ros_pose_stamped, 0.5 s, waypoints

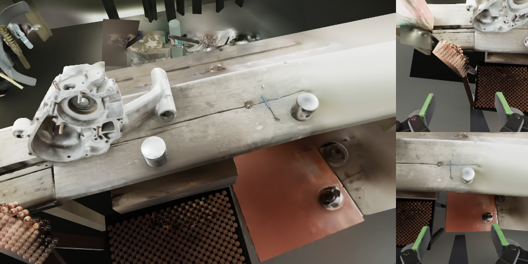R 355 -410 393, 48 -1 -88, -1 -100 1, 91. L 356 392 411, 49 4 -87, 0 -100 -4, 90. Camera 255 29 759, 42 -16 -89, -35 -94 0
right_pose: {position: {x: 0.3553, y: -0.4104, z: 0.3935}, orientation: {x: 0.969, y: -0.004, z: 0.246, w: 0.005}}
right_gripper: {position: 0.0908}
left_pose: {position: {x: 0.3564, y: 0.3917, z: 0.4108}, orientation: {x: -0.967, y: 0.005, z: -0.252, w: 0.020}}
left_gripper: {position: 0.0902}

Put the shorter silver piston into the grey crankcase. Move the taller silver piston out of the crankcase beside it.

right_pose: {position: {x: 0.4562, y: -0.4314, z: 0.2797}, orientation: {x: 0.986, y: -0.065, z: 0.156, w: 0.009}}
left_pose: {position: {x: 0.4099, y: 0.2062, z: 0.3124}, orientation: {x: -0.983, y: -0.047, z: -0.177, w: 0.012}}
